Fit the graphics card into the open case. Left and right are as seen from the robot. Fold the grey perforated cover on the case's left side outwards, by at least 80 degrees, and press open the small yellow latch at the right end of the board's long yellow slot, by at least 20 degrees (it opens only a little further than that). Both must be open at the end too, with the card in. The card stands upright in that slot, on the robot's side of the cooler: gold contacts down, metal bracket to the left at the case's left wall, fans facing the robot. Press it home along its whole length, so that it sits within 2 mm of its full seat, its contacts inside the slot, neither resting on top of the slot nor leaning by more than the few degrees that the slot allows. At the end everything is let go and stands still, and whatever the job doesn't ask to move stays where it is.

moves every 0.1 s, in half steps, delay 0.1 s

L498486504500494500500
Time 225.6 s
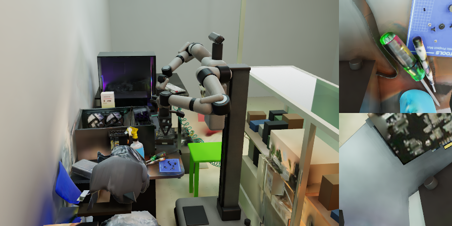C520 R484679745500600500441500419090e537591810 L492679656501600504513503401089e558621603

L495472508502488502500
L491446513502478504500e497428486
L486432515502472504500e495404485
L476414518502464504500
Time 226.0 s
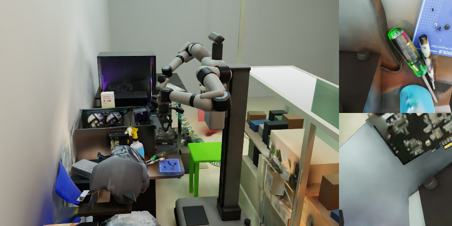C520 R484679745500600500441500419090e537591810 L491673659500600506524506403089e558615601

L464402520503456506500
L445406525505450507493
L427410523503448508493
L409430529507448507492
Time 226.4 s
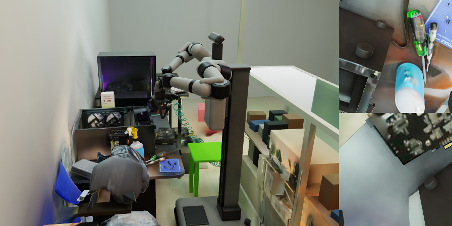C520 R484679745500600500441500419090e537591810 L482656663494600507553510416085e555603601

L396444532509450507500e425530531
L383454528507448509495e414514539
L379450528505450513500
L376458534507452511495
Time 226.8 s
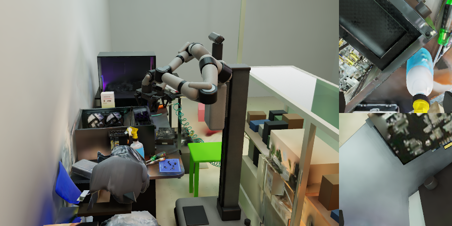C520 R484679745500600500441500419090e537591810 L462648667488599509580515442077e541610607

L385478541507454507500e409496563
L385490543505454507494e413482570
L379486542505456511500
L383500548507456511495
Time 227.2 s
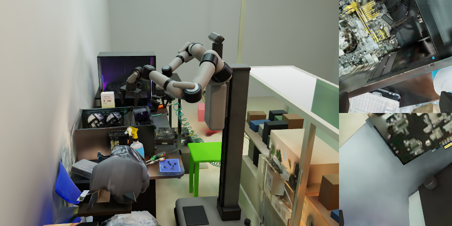C520 R484679745500600500441500419090e537591810 L439646672482598507594519473071e524612620

L394526554507458507500e426490595
L416558560506466505495e438496592
L428566557503470506500
L451572551504478504500
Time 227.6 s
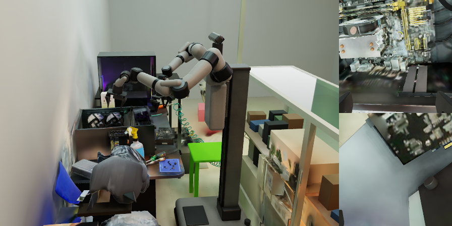C520 R484679745500600500441500419090e537591810 L419655680476597504597524502066e511613637

L471582549504484502500
L486578535502490500500
L491568525500492500500e492520539
L492540519
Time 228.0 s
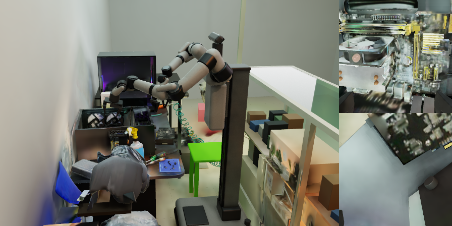C520 R484679745500600500441500419090e537591810 L413670687474597503596525513065e507619648

L494524518500496500500
L497508512
L499502508
hold
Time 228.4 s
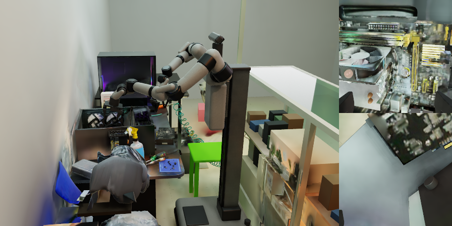C520 R484679745500600500441500419090e537591810 L413675690474597503596525514065e506620652

hold
hold
hold
hold
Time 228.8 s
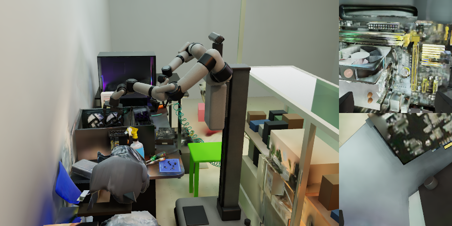C520 R484679745500600500441500419090e537591810 L412675689474597503596525515065e506620652

hold
hold
R498506498498506504460 L502514502494504503460
R498514496495512508460 L502526504489506505460
R499526492491522513460 L505552511479512506460
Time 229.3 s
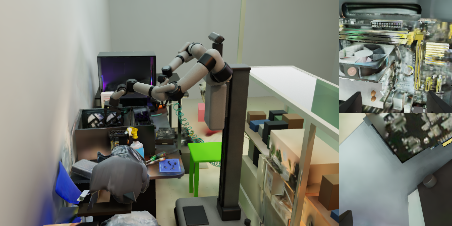C520 R483679745497600499439498421065e537592810 L412675689472596500595528513042e506621653

R501534492486528515460 L507568513473516507469
R499542492484534520462e504504496 L510588519471520507485
R499546490483538524478e499512494 L508594521469522507500
R489544489483540526500 L506594517478516504500
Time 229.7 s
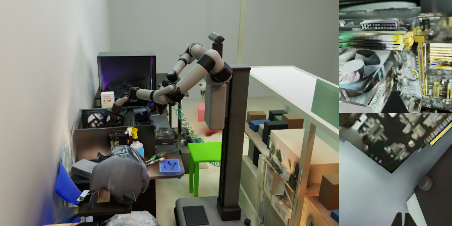C520 R484687743486599491425483436001e538594811 L412689690465592485594535498000e506624658

R475538485481540530500 L504586517490510501500
R492562483484534520500 L501570512
R494578481484530515500 L499560508
R482576484489520513500e470572479 L501542510
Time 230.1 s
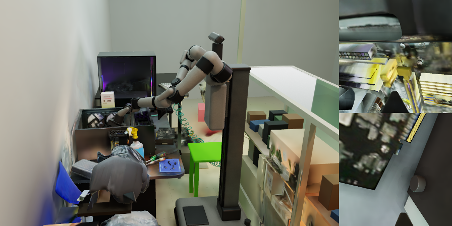C520 R480697741465593487416463461000e535603809 L412705691463590478593536490000e506629667

R481572488491514509500e472560477 L503530514
R479554490495510506500 L501520512
R475540487495508508500 L501516512
R499528490498504502500 L503518508
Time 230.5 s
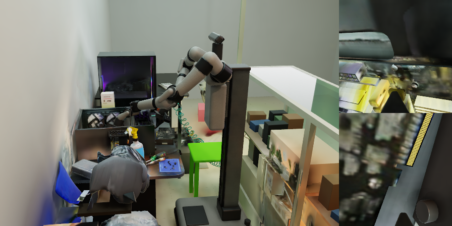C520 R476709740458590487415456471000e531615806 L412710691462590479593536490000e506629672

R517516494 L503520506
R522504496 L506518503
R527500493 L508514501
R531500491 L508510501
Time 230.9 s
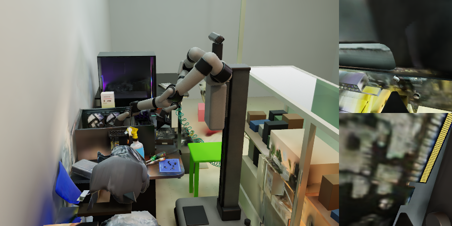C520 R478712739457590487415455472000e531618805 L411711693462590479592537490000e506629674

R535500492 L508510501
R537502492 L508502499
R535504493 L508492499
R524490496 L504472496
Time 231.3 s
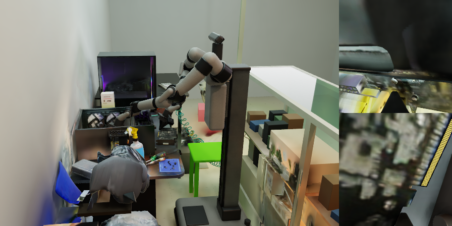C520 R482711737456589487416454472000e532618806 L412711694462590480592537489000e506629673

R518476498 L501458492
R510448497498496496514e495446506 L497440490502502498514
R504430500499494494506e497422508 L501434490505504494506
R504424498495480485512 L502426484507506491506
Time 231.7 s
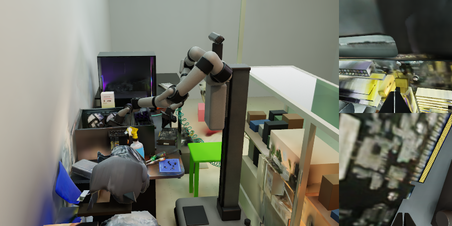C520 R487705736460590485414457471005e533612807 L413703695463591483593535488004e506628666

R515432493493470473506 L502422484509508487500
R524448502495468469515 L499428486509510487505e499474454
R518454502495470473510 L501436492509512487505e500480464
R518464500494476477511 L503452492507510491505
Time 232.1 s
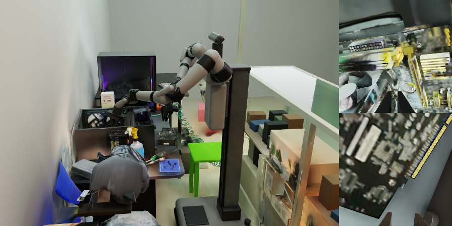C520 R491693734480595474415470456019e536596809 L414689693471595491595528485006e506623657

R514470501496482481507e507456495 L503460492505508492500
R510482503497488488506e501466492 L502470496505504492500
R500484502499490494500 L500474498505502494500
R498490496498494498500 L500484500
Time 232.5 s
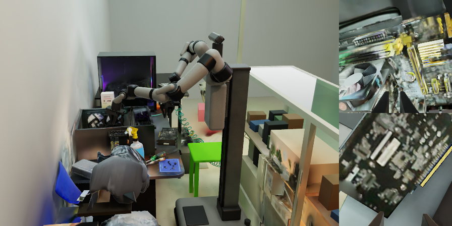C520 R494688734495595469418478447029e538589808 L414683692475597495595524482009e506621653

L500492500
L500496500
L500496500
L500494502
L500494502
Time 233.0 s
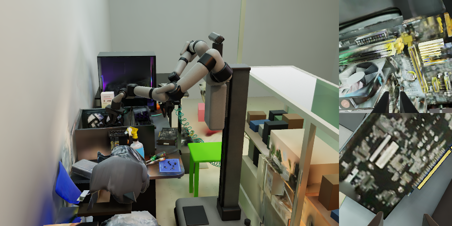C520 R494688734496595469419479446030e538588808 L414682692476597496595523482009e506620653

L500496500
hold
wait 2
R508498499499502492505 L501494494500504500500
R515498495495504485505 L503490492500508498500
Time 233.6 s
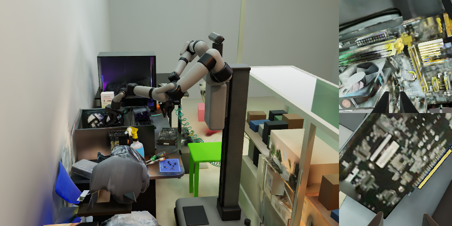C520 R494688734497595469418480446030e538588808 L414682692476597497595523481009e506620653

R521496494490506479510 L504482484498514496509
R529496495489508473507 L504478482498516496509
R541496496486512462515 L502472476498520496513
R549494493484516456511 L505468472499522494509
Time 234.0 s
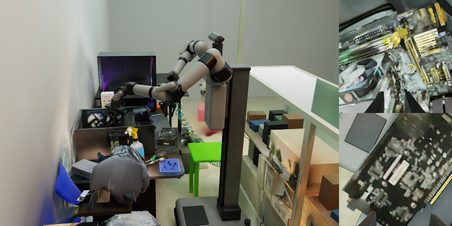C520 R499686732511592462413490451042e538588809 L415678690479598499594520471018e506617649

R553494493483516452518 L507464467499526492514
R555494492481516450512 L507462467499530494510
R551494493481518450517 L508462465496534496515
R549494491479518450511e496510500 L510466463497536494511e504460480
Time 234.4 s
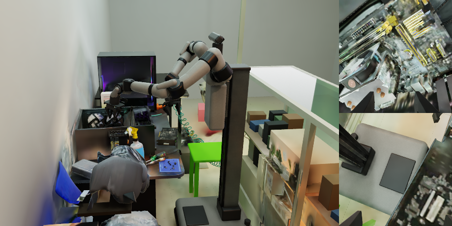C520 R509684730535578448409515461064e538589809 L417671684484599502586515452034e507613644

R545494493479518452512 L510470463496536496514e504460484
R541494490479520454507 L508472461494534499509
R534492485476522455506 L514482465494536501512
R531498489476524455500 L513486469496536502508
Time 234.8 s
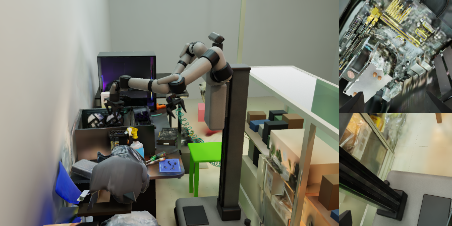C520 R517682728549554431413539469078e538592809 L419665678487599503571511430050e508606640

R527498489476524455500 L513490469496534504509
R525496487474526455500 L511494471493534507506
R521498488474526457500 L511498473493536507508
R521500490476528457500 L513500471493534507505e507486487
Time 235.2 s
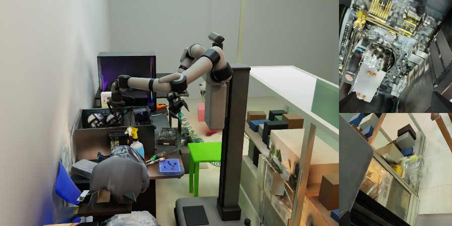C520 R522681726547525415424560476079e538598810 L422664673485599503550510414060e510604637

R519502492476530457500 L511498475495530508506
R519504494478532460500 L511500473493528507500
R518510500480534460500 L508506477493526505505
R516510504480536460500 L508508481495522506500
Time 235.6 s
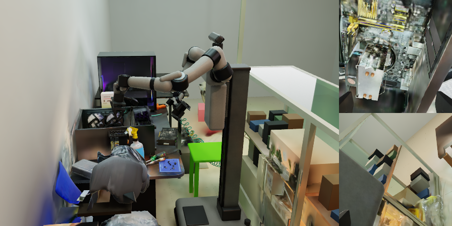C520 R523680725530499405437575480079e539604811 L425663668481598503530509405066e511602635

R509514509482538462500 L504512484498516504500
R509514511482540464500 L506520481498514504500
R507518515484542464500 L505520488500510502500
R508520517486542462500 L505522488498506500500
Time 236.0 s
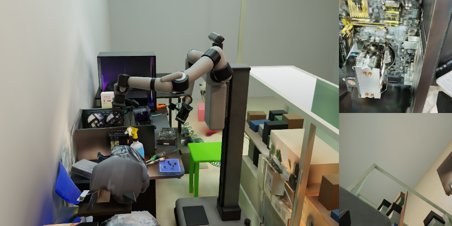C520 R523682726500482402452586484079e542610811 L425664665478598504518508402068e512603634

R510526523490542465500 L501514494
R509530529491544467500 L500508500
R508538535495546467500 L502508502
R512542537497546466500 L502508500
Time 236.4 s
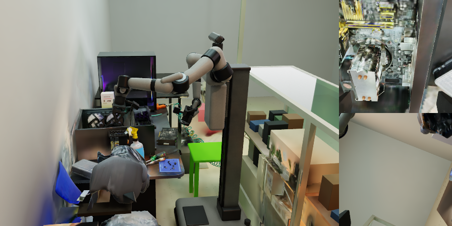C520 R522687731466478409469594489079e546615812 L425665664478597503516507402068e512603633

R512550541501546468500 L502508502
R510554543503548468500 L502508504
R503566532501544472500 L502506502
R498574520501540474500 L500504500
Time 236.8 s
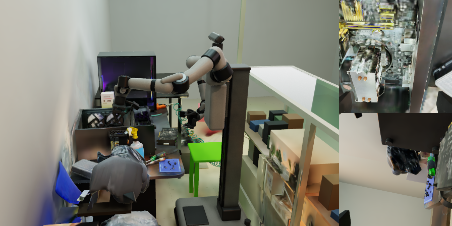C520 R523698741434491426487599499079e549620811 L426665664478598503516507402068e512604633

R492572503500528482500
R490566495499518486500
R495550491501512490500e525542492
R497536490501506492500e527530495
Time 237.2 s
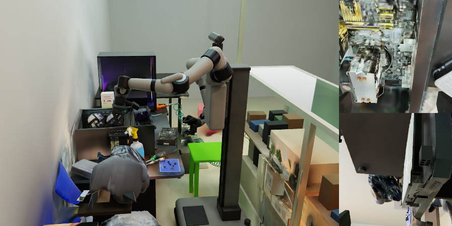C520 R520710744420498439497600501079e552629809 L426666664478598503516507402068e512604633

R511518489497502494500
R517510492497500494500
R511502493
R507502495
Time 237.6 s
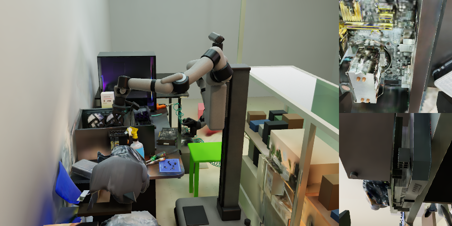C520 R519713743419500442499600501079e555632809 L426666663478598503517507402068e512604633

R505502494
R505502494
R505500494
R502500496
hold
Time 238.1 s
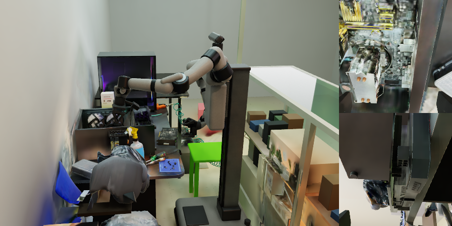C520 R520714743419500441499600501079e555633809 L426666664478598503516507402068e512604633

hold
R491502491500500500495 L500512500
R482502484500502500495 L500524500498502498500
R466502474500504500492 L502532502
R453500469500504502495 L501530506
R447496470502502504491 L497522508
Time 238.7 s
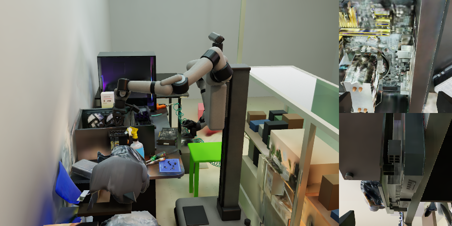C520 R518715739419502442502600500071e556634808 L426671663480598502516505401068e511606634

R450494473502502504494e507516495 L497516508
R462496482502502504494e510512497 L495506514
R477498486 L495502512
R497504488 L495504512
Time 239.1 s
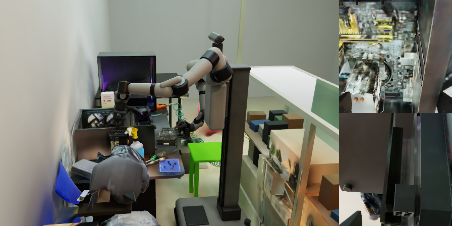C520 R508714734418499443498600501061e556637807 L426674664480598502515505401068e511608635

R491500491 L495506512
R492500495 L497512510
R494498497 L497518510
R496498500500500500460 L497520508
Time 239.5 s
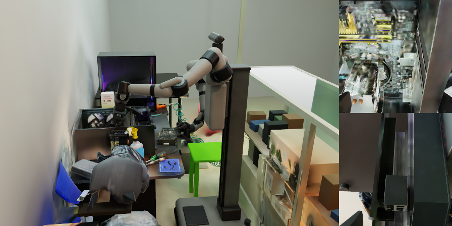C520 R507715732418500443500600501060e556638806 L426675664480598501515504401069e511609635

R496498502500500500460e512500503 L499518506
R496500502500500500460e514502503 L500510496
R500500502500500500465 L501506488
R500498502500498500465 L502504476
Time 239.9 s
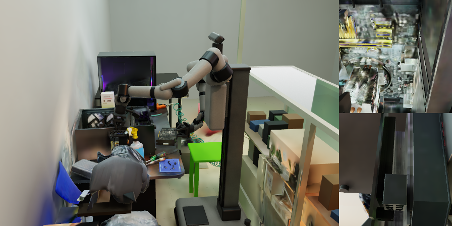C520 R507715732418500443500600500036e557639806 L426678665479598502515506401069e511611636

R502498502500500500465 L503506468
L506510458
L506512458
R498488500 L505514468
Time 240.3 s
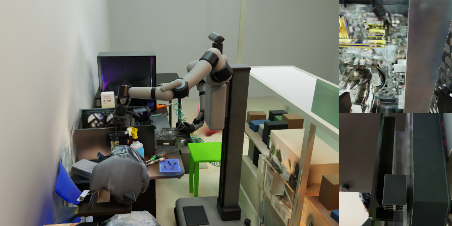C520 R507715732418501443501600500036e557638807 L426680661479598504515507401069e512611634

R498476500 L505514474
R500458496 L502512482
R501444490e502472516 L502512484
R495436485497498506490e502470516 L501506488
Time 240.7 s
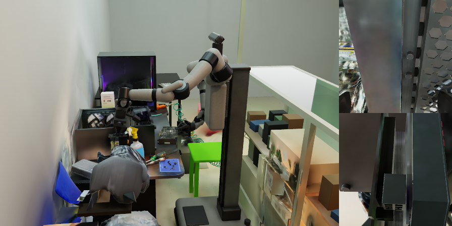C520 R509711732418503443503600501036e557635808 L427682657479598503515507401069e512613633

R497440486 L501502494
R501454488 L500498496
R501466490 L499498494
R495478493 L498484498
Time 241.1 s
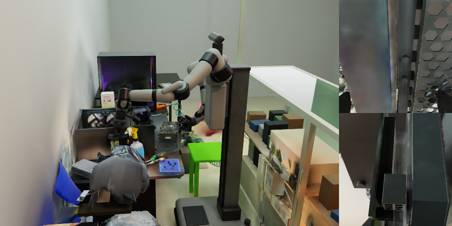C520 R510702730418503443503600501036e557630811 L427683657479598503515506401069e512613633

R490482495 L498468502
R490486495 L497442510
R490486495 L495424514
R490486495 L492420517e498468496
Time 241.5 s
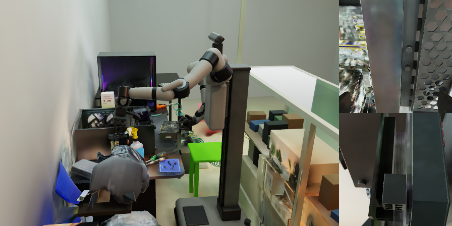C520 R510702730418503443503600501036e557629811 L427677658480598504516507402069e512610633

R490486495 L490428515e498470500
R492490495 L495448510
R496494498 L497462506
R496494498 L500482502
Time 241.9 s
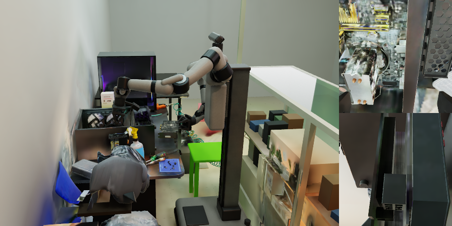C520 R509701730418502443502600501036e557629811 L426665662479598504515507401069e512605633

R498496498 L500494498
R498496498 L500498496
L500498496
L500496496
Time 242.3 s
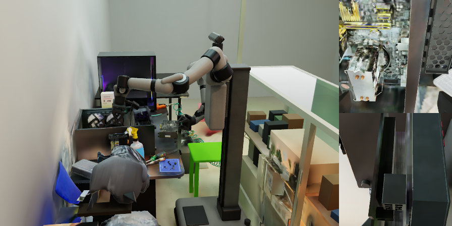C520 R509700730418501443501600500036e557630811 L426664662479598504515507401069e512604633

L500496498
hold
hold
hold
hold
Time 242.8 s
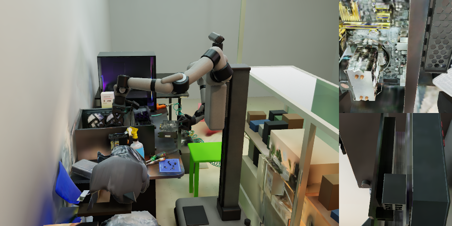C520 R509700730418501443501600500036e557630811 L426664662479598504515507401069e512604632

hold
R500486496498502502490 L506492501505500507500
R501472492493504505490 L512486505509502513500
R507450487485504509490 L519476508518504522500
R514442483483504508490 L529478507522504524500
R514422477477506510490 L542472504525504531500
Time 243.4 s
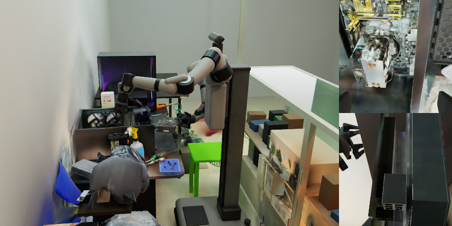C520 R508692728417492445494600494036e557629811 L429659664468594512511516402069e519604624

R513408475475508513490 L548466505528506539500
R503394472468508517490 L563468508532508543500
R497396472466510519490 L580480508532506543500
R466404474464512522490 L601498512530506541500
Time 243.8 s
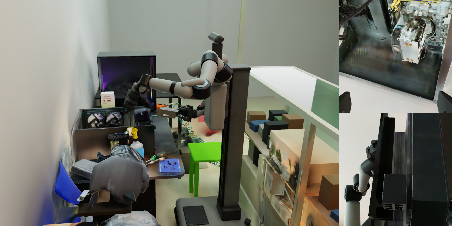C520 R509672722416472453482595475036e558630811 L439650669445576534497539408069e539604609

R442412474457512524490e487546475 L611504515530508541500
R414436479460512522490e475558467 L621512518528508539505
R395448481461510524490 L625518521528508537505
R397470489468508521490 L621512540528510537505
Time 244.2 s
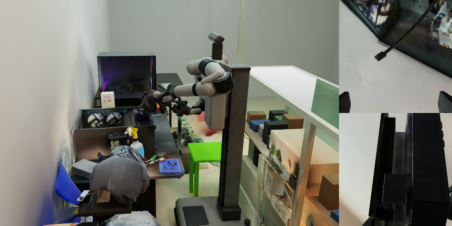C520 R495657718419448472464581454036e556638806 L460648674428546551478555420071e560595602

R409478489470506517490 L603484555528510543500
R427488491477504512490 L564444579526510545500
R439488492479504510490e505556454 L543442591524510537500
R458492494485502507490e516546463 L517444586519508528500
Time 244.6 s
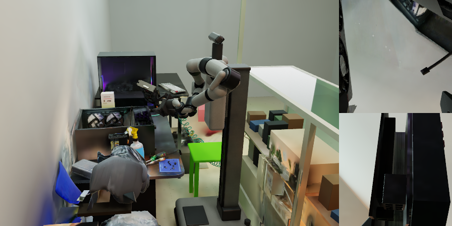C520 R478652717426434487452566442036e553650798 L479648684423518561460561431074e565593603

R473502491492500501490 L505452573514504520500
R493512487496496496490 L499464552511504513500
R495510491e519516488 L498470538507504511500
R497508494e519514490 L498482518503502506500e483502504
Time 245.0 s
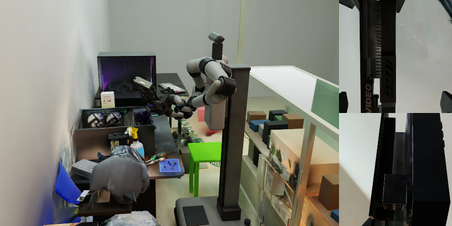C520 R473650717428431492449561440036e554655794 L481641696423505564452562438074e561601604

R501508494 L499486508e487494505
R503506492 L496490504
R501504492 L497488506503500506500
R498502496 L498490504
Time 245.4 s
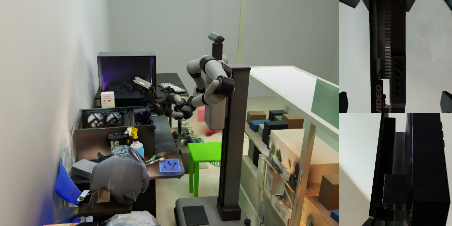C520 R473651717427432492449561439036e556657793 L481640698423504564451561438074e560601604

L500492504
L500496502
hold
hold
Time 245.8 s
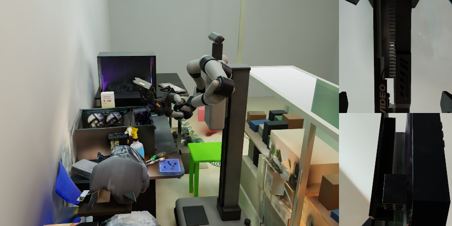C520 R473651716427432491450562439036e557657793 L481639698423502564451561438074e560601604

hold
hold
hold
L491500511
L480502522
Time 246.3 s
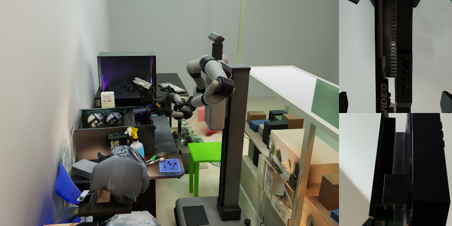C520 R473651716427432491450562439036e556657793 L480639698423501564450561439074e559602604

L466504535500500498488
L460508540498500496488e448524515
L462504536498500496484e450512517
L469496531498502500493
